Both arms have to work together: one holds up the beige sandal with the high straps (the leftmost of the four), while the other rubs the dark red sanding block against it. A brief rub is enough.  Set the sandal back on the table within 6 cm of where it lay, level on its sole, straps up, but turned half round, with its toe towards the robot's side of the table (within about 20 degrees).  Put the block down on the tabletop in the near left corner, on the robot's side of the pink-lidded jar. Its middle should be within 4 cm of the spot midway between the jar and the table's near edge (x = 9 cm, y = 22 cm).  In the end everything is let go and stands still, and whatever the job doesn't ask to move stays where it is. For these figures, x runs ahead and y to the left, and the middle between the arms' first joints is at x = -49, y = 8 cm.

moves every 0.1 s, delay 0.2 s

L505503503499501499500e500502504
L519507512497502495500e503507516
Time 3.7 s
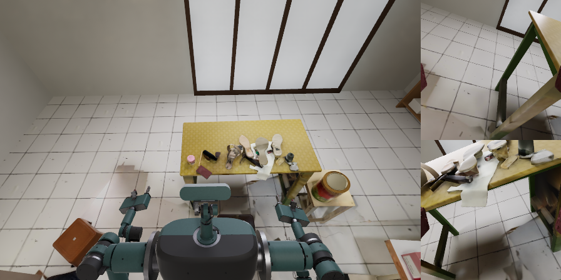C551 R595772360501537593594530487086e585761221 L386779379502537593596472509086e393778244

L536514522494504491500e505512531
L554518530492507490500e506515544
L568518534489509490500e508515557
L577513534487511491500e510512567
L582507533486512494500e510507575
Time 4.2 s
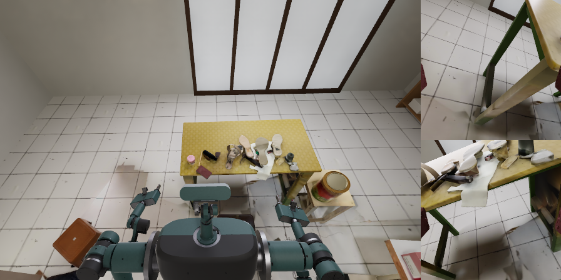C551 R595772360501537593594530487086e585761221 L403789388514548587593463506086e394782258

L579500529486512499500e510500579
L570493523487511504500e511492579
L556489518489508508500e511485573
L543484515491506511500e510480569
L529481512494504513500e509477560
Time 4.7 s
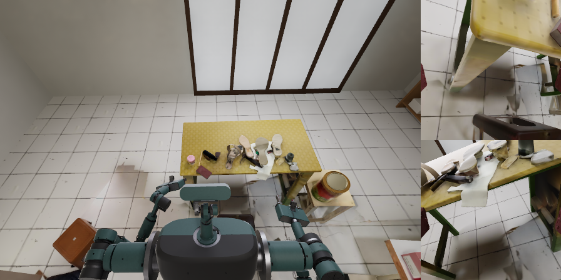C551 R595772360501537593594530487086e585761221 L441794401529570565593462500086e399783295

L518481510496501512500e508477548
L511483508498500509500e507480535
L506487506500500506500e505487521
L504492503e503494509
L504495501
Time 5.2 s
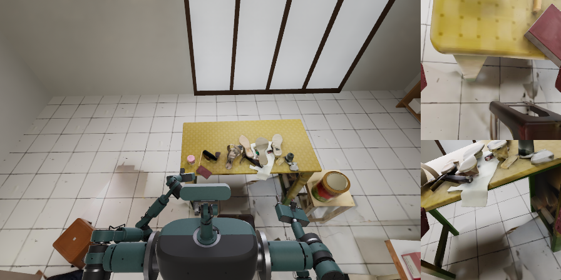C551 R595772360501537593594530487086e585761221 L451788406515582556598482501086e402774321

L504496500
L504497501
L504497501
L504497500
L503497500
L503496501
L504496501
L504496500
L504497500
L504497501
L504497501
L504496500
L507497500500500498500e502498502
L515500501498499498500e507495507
L525503502496497498500e514490512
L534504502495494498500e520485517
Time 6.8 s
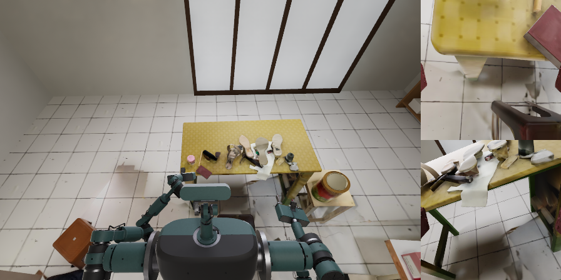C551 R595772360501537593594530487086e585761221 L452788406513583555598483502086e404772323

L539505501494492499500e524480520
L541504500494490500500e528475522
L540502499495488501500e530471522
L536500500496487503500e531467521
L530497501498485504500e532464519
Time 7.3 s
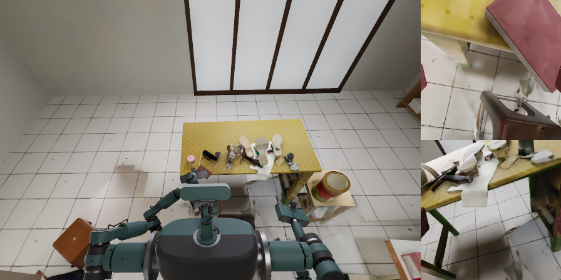C551 R595772360501537593594530487086e585761221 L469793406505588546596484521086e414762332

L524493502501483505500e531463516
L517490503503483505500e529464512
L511487504504484504500e526466509
L506485504505485504500e523469506
L503485505506487504500e519473504
